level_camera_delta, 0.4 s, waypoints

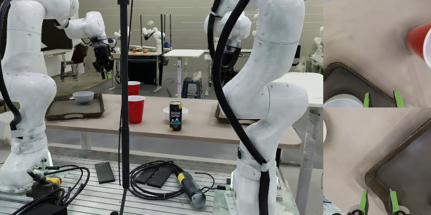R 272 287 1274, -12 99 -9, 84 15 53, 31. L -310 284 1594, 16 98 -8, 87 -18 -47, 32. Camera 429, 0 28 96, 100 0 0

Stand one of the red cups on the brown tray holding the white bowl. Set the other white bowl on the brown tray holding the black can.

R363543511494500509501 L599494511500500503501
